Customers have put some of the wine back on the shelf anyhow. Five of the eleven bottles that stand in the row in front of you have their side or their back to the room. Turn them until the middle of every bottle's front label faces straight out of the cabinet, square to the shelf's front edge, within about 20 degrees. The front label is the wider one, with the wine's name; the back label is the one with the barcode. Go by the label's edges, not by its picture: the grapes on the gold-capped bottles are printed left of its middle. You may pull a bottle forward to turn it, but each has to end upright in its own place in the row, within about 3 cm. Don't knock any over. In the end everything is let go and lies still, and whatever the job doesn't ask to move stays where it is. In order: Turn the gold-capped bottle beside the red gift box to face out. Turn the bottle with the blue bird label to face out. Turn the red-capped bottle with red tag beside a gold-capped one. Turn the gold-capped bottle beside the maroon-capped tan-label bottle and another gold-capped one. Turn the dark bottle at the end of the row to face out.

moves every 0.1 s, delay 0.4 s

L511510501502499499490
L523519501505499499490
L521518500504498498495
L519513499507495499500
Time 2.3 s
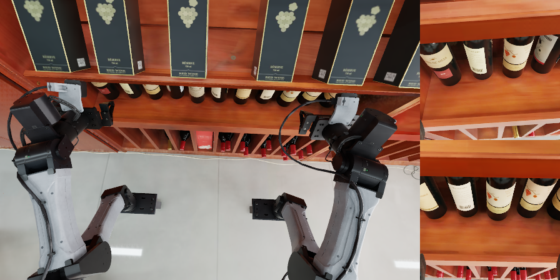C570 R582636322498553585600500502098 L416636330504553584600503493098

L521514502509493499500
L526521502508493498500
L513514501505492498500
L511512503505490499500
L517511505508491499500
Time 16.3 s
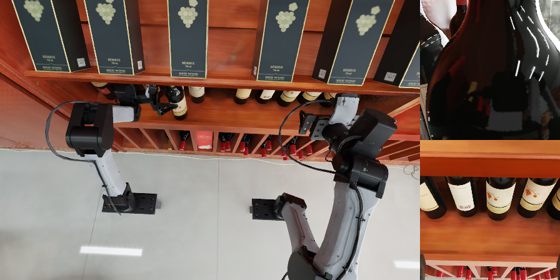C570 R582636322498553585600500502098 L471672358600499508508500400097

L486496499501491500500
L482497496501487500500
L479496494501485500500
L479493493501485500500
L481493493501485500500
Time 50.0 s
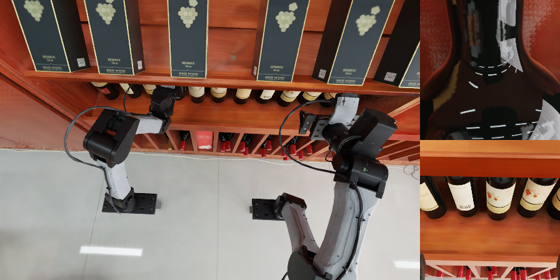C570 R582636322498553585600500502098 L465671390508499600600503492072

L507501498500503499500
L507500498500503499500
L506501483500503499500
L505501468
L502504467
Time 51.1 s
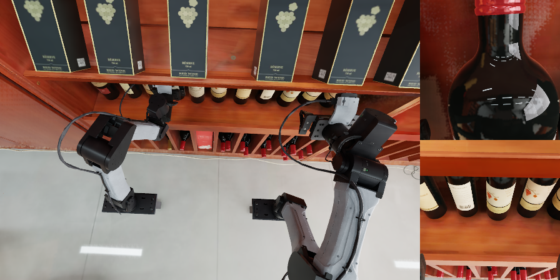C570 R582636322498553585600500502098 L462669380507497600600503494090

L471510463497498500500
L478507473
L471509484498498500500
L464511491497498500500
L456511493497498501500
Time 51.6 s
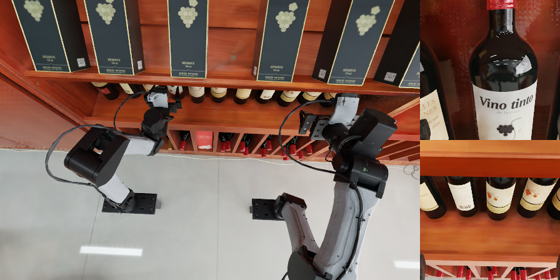C570 R582636322498553585600500502098 L459669367506497600600503494090

L471509493
L475509493498503500500
L472510494497504500500
L464510494497502500500
L476509494498503500500
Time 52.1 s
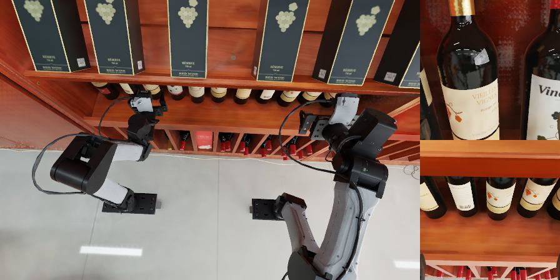C570 R582636322498553585600500502098 L441669364497496600600503503090

L479511496497504500500
L478512498497504500500
L474512499496503500500
L480513500496504499500
L489513501496505499500
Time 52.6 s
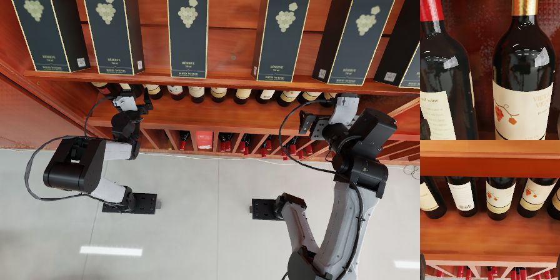C570 R582636322498553585600500502098 L428668365495496600600503506090

L494513504496505499500
L495512506496504499500
L494513507496503499500
L494513507496503499500
L495514506496503499500
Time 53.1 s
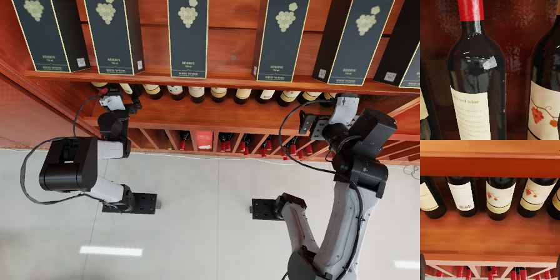C570 R582636322498553585600500502098 L417668365493495600600503507090

L495514506496503498500
L496514506496502498500
L495514505496502498500
L498514504495502498500
L499514502495502498500
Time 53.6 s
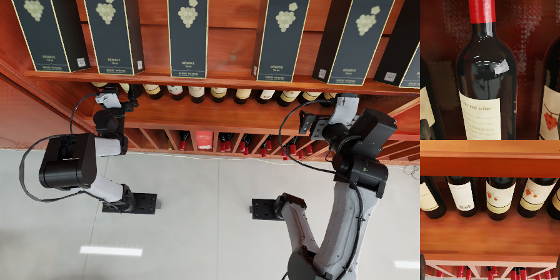C570 R582636322498553585600500502098 L414668368494495600600504506090

L502513502496503498500
L501512501497502498500
L501512501497502498500
L501512501496502498500
L501510501497502499500
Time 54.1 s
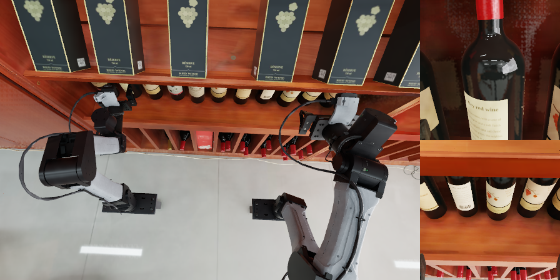C570 R582636322498553585600500502098 L412668369494495600600504506090

L501506501
L501504500
hold
hold
hold
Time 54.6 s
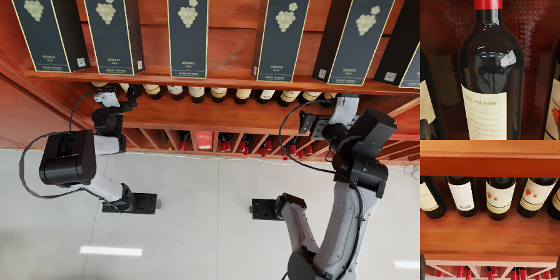C570 R582636322498553585600500502098 L412671369496498600600503504090

L500500515
L500499530500499500500
L500499538
L501500525
L503500521
L503500521
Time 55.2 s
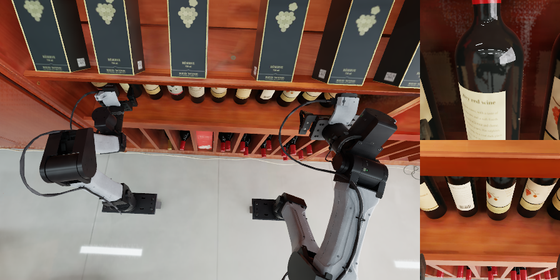C570 R582636322498553585600500502098 L412671374496499600600503504090

L503500523
L504500515
L504500512
L504501512
L504501512
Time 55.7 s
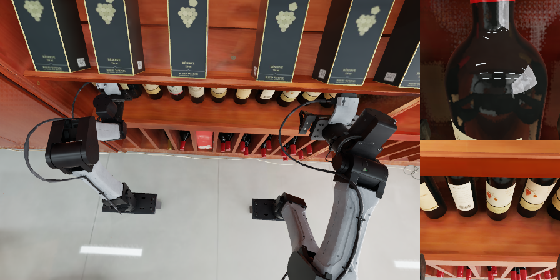C570 R582636322498553585600500502098 L411671384496498600600503504090

L504502511
L505501510
L505501510
L505501510
L505502508
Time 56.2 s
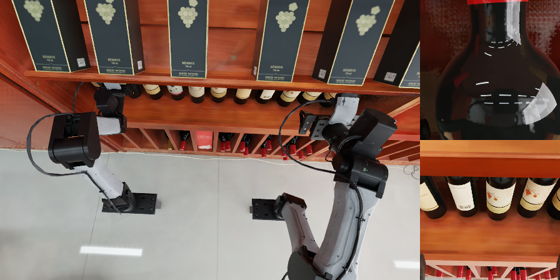C570 R582636322498553585600500502098 L410671389496498600600503504090

L505502505
L506502503
L506502503
L506502503
L504502502
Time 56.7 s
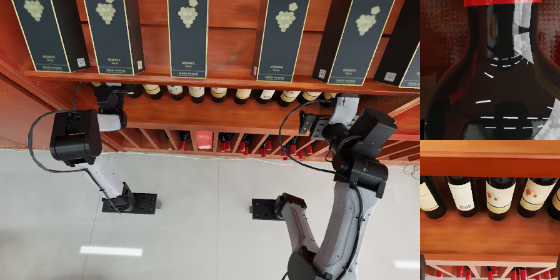C570 R582636322498553585600500502098 L410670392496498600600503504090

hold
hold
hold
hold
hold
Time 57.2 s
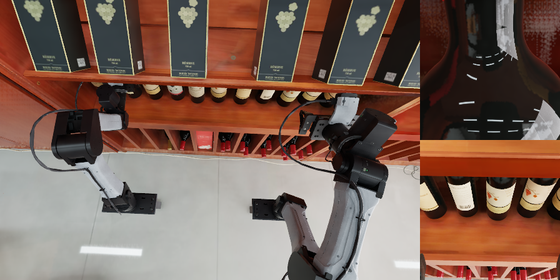C570 R582636322498553585600500502098 L411671392496498600600503504090

L501500500500500500460
L501500500500500500460
L500500500500500500481
L500500500500500500481
L500500500500500500481
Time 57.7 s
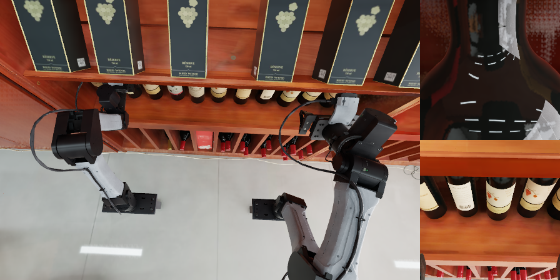C570 R582636322498553585600500502098 L411671393495499600600503505070

L500494500
L500488500
L501488491500503500490
L501489481501506500490
L503491468501513501490
L507492459501521501490
L506492457502526501490
L506492459502527501490
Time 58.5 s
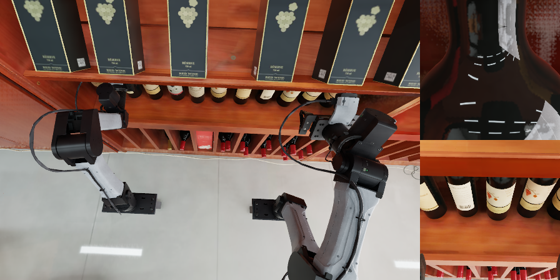C570 R582636322498553585600500502098 L411671392495500600600503505070

L508492462502528501490
L510492462502528500490
L511492463502529500490
L511492464501529500490
L511492470501523500490
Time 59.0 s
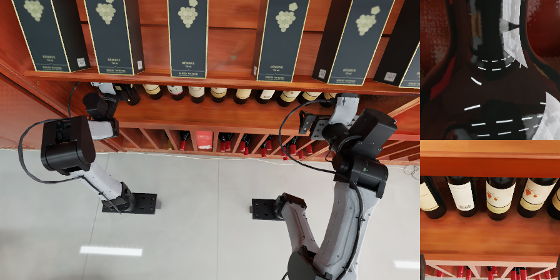C570 R582636322498553585600500502098 L411671380521501598598502479070

L511492473501521500490
L509491476501519500490
L507491477501519500490
L506491481501515499490
L504493485502512499490
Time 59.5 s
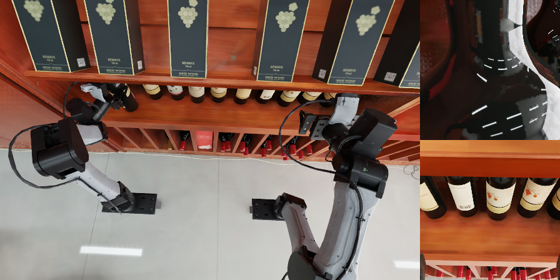C570 R582636322498553585600500502098 L412671372545500589589502455070

L502496488501510499490
L501499489501510499490
L499501490501508499490
L499501491500506499490
L498501492500504499490
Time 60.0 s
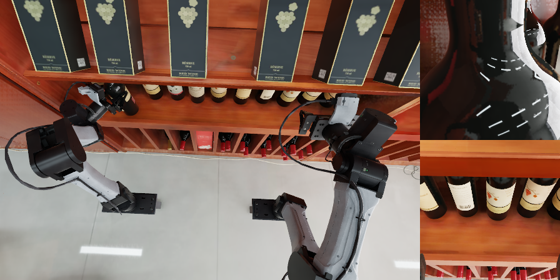C570 R582636322498553585600500502098 L413671367557500582582503443070

L497500493
L497501493
L497501493
L497501493
L497501494
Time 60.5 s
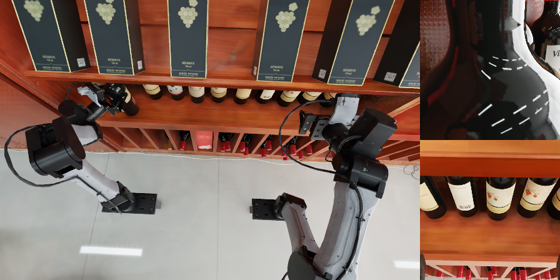C570 R582636322498553585600500502098 L414671365563498578578503437070

L498501496
L498501498
L499501499
L499501499499499500529
L499501499499499500529
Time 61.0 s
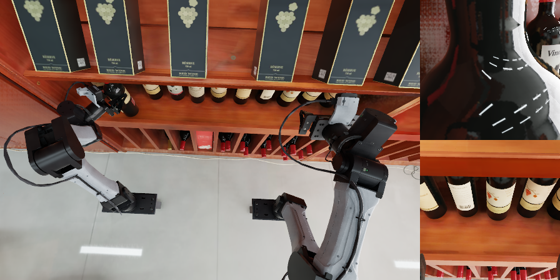C570 R582636322498553585600500502098 L414671364565498576576503435070

L500500499500499500520
L503499500
L503500500
L503500500
L496499494500495501500
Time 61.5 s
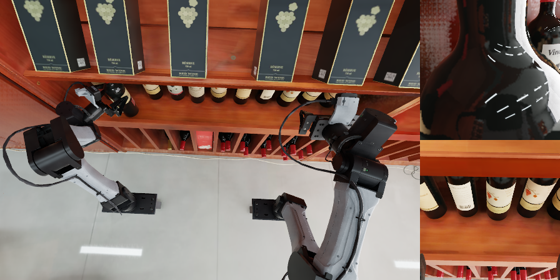C570 R582636322498553585600500502098 L413671364564498577577502436097

L489499489501490501500
L486496487502486501500
L484492488503484502500
L485491489503484502500
L485491489503484502500
L488492491503479502500
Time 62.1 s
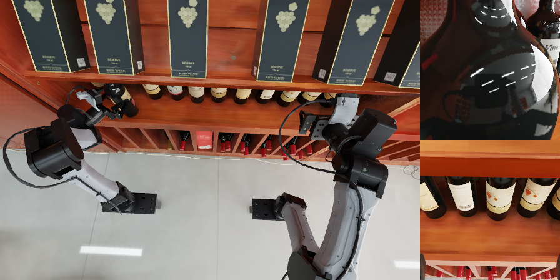C570 R582636322498553585600500502098 L412673360560499580580499440097

L492492494502475502500
L495492497503472502500
L496491501503471502500
L495494502502470501500
L492493501502469501500
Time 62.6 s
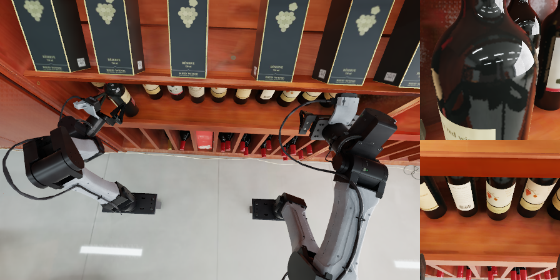C570 R582636322498553585600500502098 L409673355541500591591499459097

L491493500503468502500
L490493500503467501500
L490493499502467501500
L489492498502466501500
L488492497502466501500
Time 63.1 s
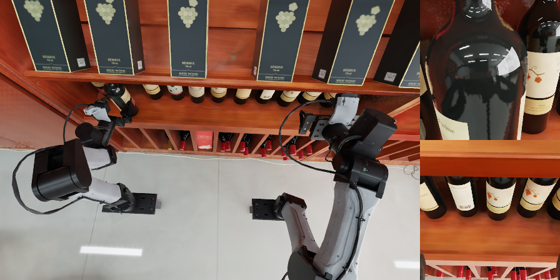C570 R582636322498553585600500502098 L412673355512501599599500488097

L489496496501466500500
L489496498501467500500
L491495502501468500500
L486494511501472500500
L484494516501477500500
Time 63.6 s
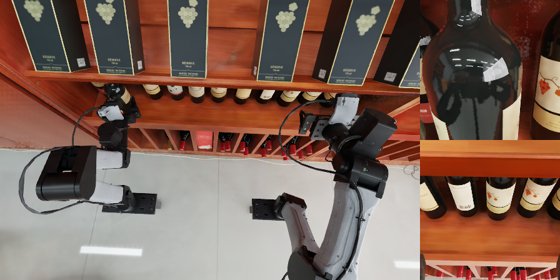C570 R582636322498553585600500502098 L415673356483500599599501517097

L483495517501482500500
L489496516501488501500
L494497514501492501500
L496497512500494501500
L496495512500495501500
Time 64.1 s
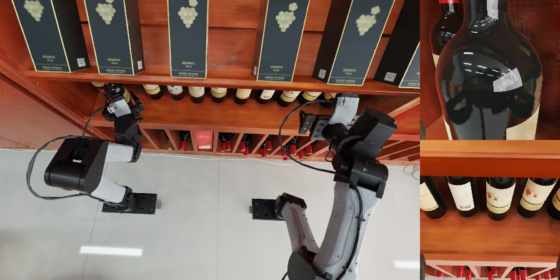C570 R582636322498553585600500502098 L411672360452499588588502548097

L496495513501496501500
L495496513500496501500
L496498513500497501500
L496496511501497501500
L496497508
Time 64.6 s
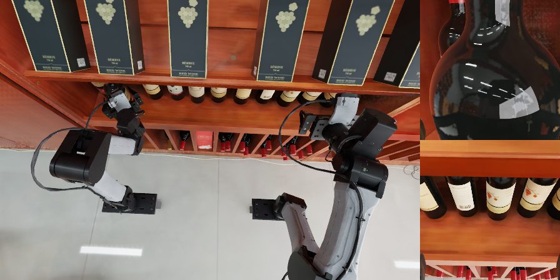C570 R582636322498553585600500502098 L409672364446499584584502554097

L496496506
L496495506
L496495506
L496495506
L497497504
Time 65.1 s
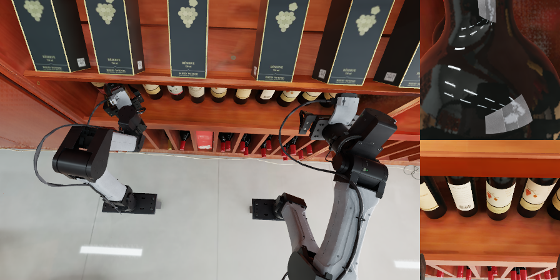C570 R582636322498553585600500502098 L409672366445499584584502555097

L498498502
hold
hold
hold
hold
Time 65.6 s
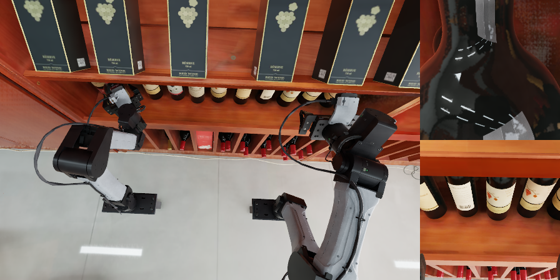C570 R582636322498553585600500502098 L408671367444498583583502556097

hold
L500500500500500500460
L500500500500500500460
L500501500499500500474
L502501501499501500481
L502500501500501500481
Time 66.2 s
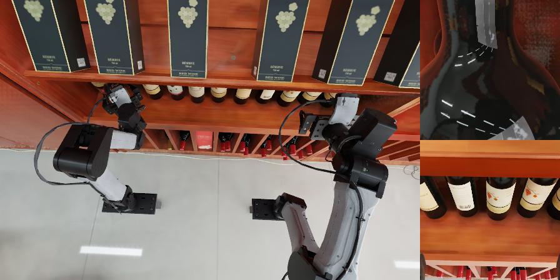C570 R582636322498553585600500502098 L408671367444498583582502557087

L501500501500501500481
L502495501
L502490501
L503490501500506500490
L506491501501512500490
L508491501502519500490
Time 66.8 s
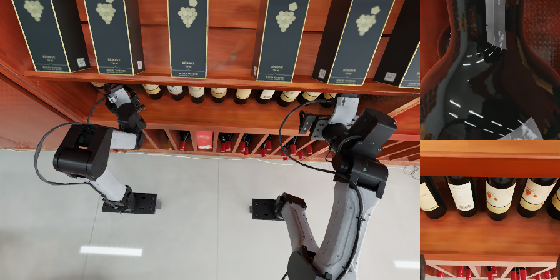C570 R582636322498553585600500502098 L407671367442498582582502558070

L510492500502525500490
L512492499502528500490
L514492499502530500490
L517492498503531501490
L519492498503532501490
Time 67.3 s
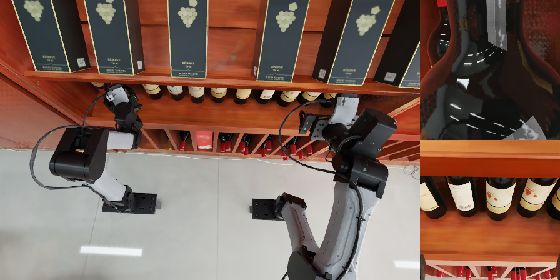C570 R582636322498553585600500502098 L407671368452500588588504548070

L521493497502532501490
L523492496502533500490
L524492495502533500490
L526492494502534500490
L527492494502534500490
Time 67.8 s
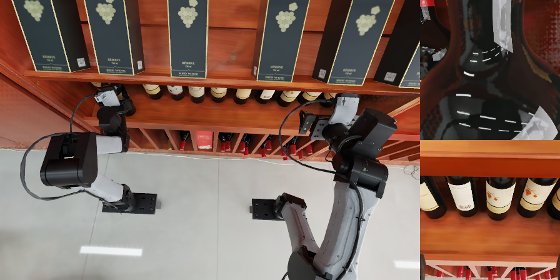C570 R582636322498553585600500502098 L406671369479501598598503521070

L527492495502535500490
L527491497503535500490
L526491497503535500490
L525492496502535499490
L524491495502534499490
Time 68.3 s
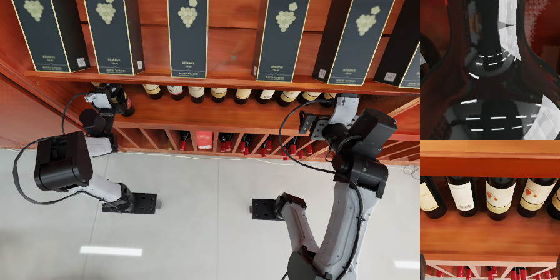C570 R582636322498553585600500502098 L407671367509501600599503490070

L523491494502534500490
L521491493502533500490
L519494493502527500490
L517496493502521500490
L514499494501516499490
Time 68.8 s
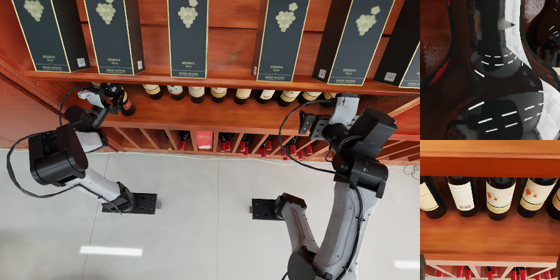C570 R582636322498553585600500502098 L409671367538501592592502462070

L511500495501512499490
L509500495501509499490
L508500496500507499490
L507500496500505499490
L507500496500505500490
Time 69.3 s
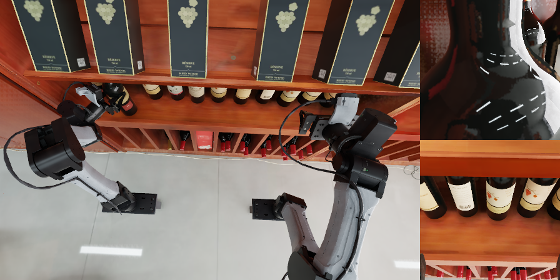C570 R582636322498553585600500502098 L412671366559499580580503441070

L507500496500504500490
L507500496500504500490
L506500496500504499490
L506500497500504499490
L505500498
L503500499
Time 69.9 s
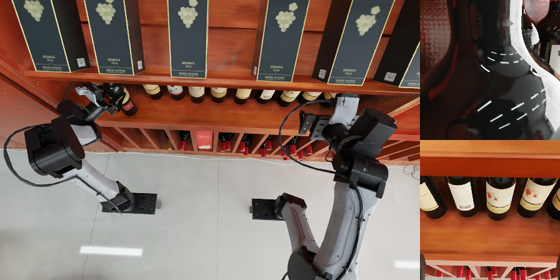C570 R582636322498553585600500502098 L412671366561499579579503439070

hold
hold
hold
L499500500499499499529
L499500500499499500529
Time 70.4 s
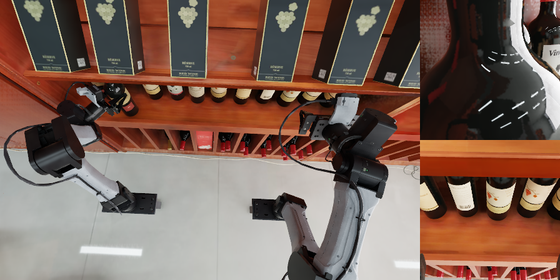C570 R582636322498553585600500502098 L414671365564498577577503436070

L499500501500499500520
L498500502
L497500502
L497500502
L491500496500493501500
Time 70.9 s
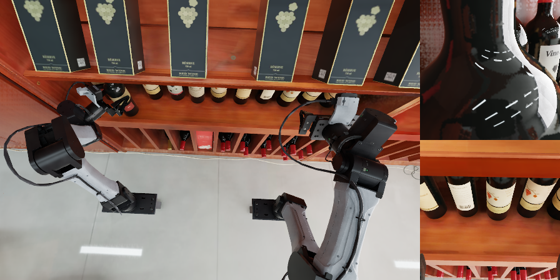C570 R582636322498553585600500502098 L414671364565498576576502435097

L486500490500489501500
L485500484501486501500
L483496482502484502500
L484495483502483502500
L484495483502483502500
L488495487502483502500
L492496491502483502500
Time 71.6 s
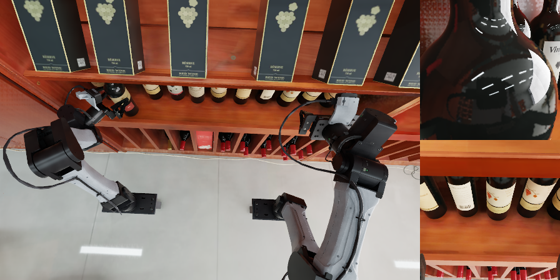C570 R582636322498553585600500502098 L412673361558499581581500442097

L494496494502483502500
L495496495502483502500
L498496496502479502500
L500496496502475501500
L499496496502472501500
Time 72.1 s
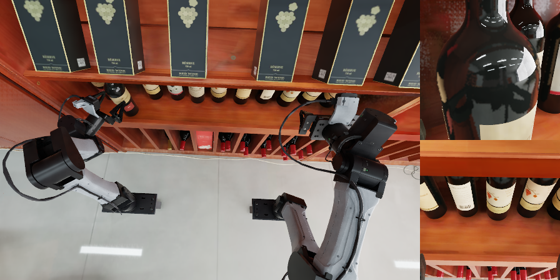C570 R582636322498553585600500502098 L408672357544499590590500456097

L495497496501470501500
L492497496501468501500
L491497495501467501500
L490498494501466501500
L488498493501466500500
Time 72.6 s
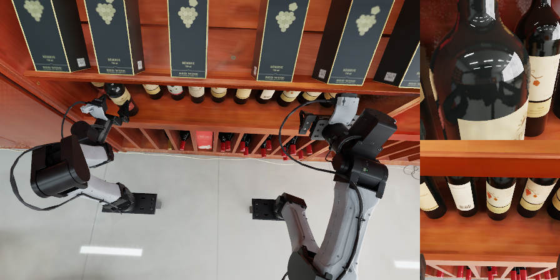C570 R582636322498553585600500502098 L412672356519499598598501481097

L488498492501465500500
L488498491500465500500
L488498493500466500500
L488497496500467500500
L484498507500472501500
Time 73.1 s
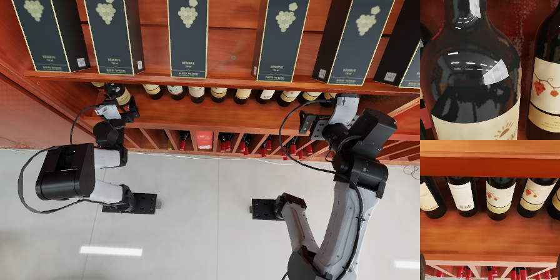C570 R582636322498553585600500502098 L415672358487499599599501513097

L481500511499477501500
L482501513499482501500
L488500512499487501500
L492501509498491501500
L494501507498493501500
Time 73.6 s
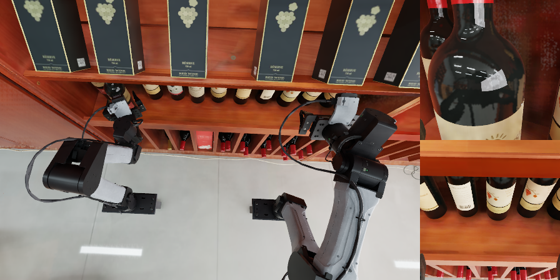C570 R582636322498553585600500502098 L413671360456498590590501544097

L495500507499495501500
L495501508499496501500
L494502508498496501500
L493502508498496501500
L494501507498497501500
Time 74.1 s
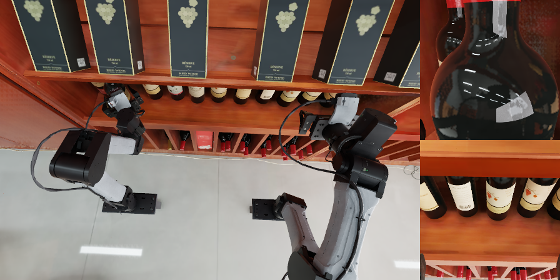C570 R582636322498553585600500502098 L409671364447498585585500553097

L494501504498497501500
L495502502499497501500
L494502501499497501500
L494502501499497501500
L495499501
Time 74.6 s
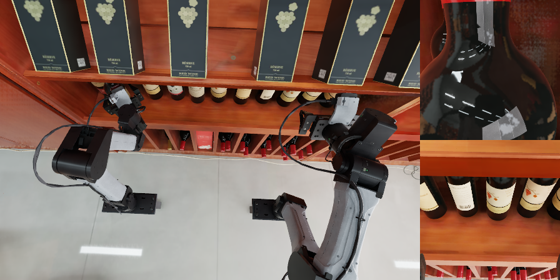C570 R582636322498553585600500502098 L409671367446498584584501554097

L495499501
L497500500
L498501500
hold
hold
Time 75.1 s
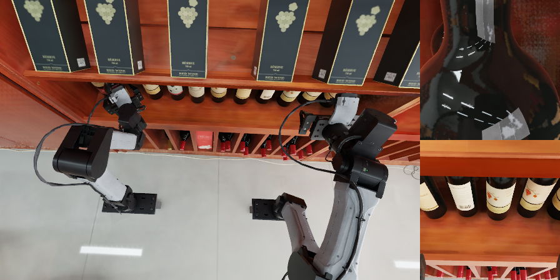C570 R582636322498553585600500502098 L408671367444498583583501556097

hold
hold
L500500500500500500460
L500500500500500500460
L500500500500500500474
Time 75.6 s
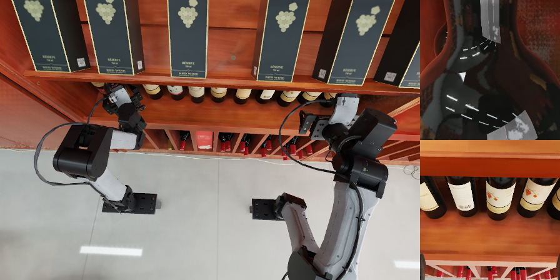C570 R582636322498553585600500502098 L408671367443499582582502557097

L501500500500501500480
L501500500500501500481
L501500500500501500481
L501491500
L500482500
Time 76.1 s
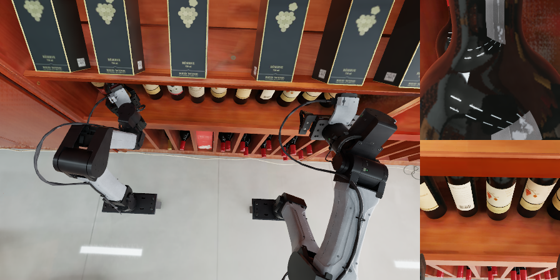C570 R582636322498553585600500502098 L407671367443498582582502557070

L502481504500506500490
L504482507502512501490
L505484513504518501490
L508485517504524501490
L511487520504528501490
L515488521504530501490
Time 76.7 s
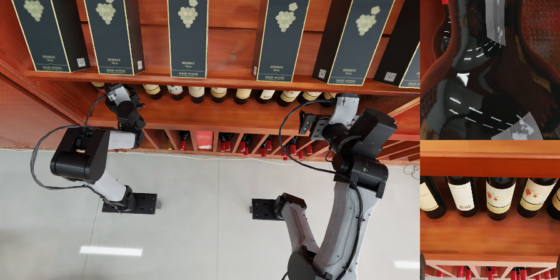C570 R582636322498553585600500502098 L407671368445502584584504555070

L518489524504531501490
L521490526504532501490
L523489530504533501490
L524489531503534500490
L523488531503531500490
